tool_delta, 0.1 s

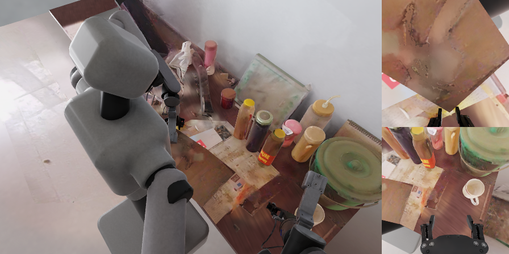R 276 715 211, 25 83 50, 86 4 -51, 70. L -70 924 663, 1 99 12, -100 0 1, 30. Camera 937, 0 81 59, 100 0 0

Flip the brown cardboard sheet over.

L510502499499501499501
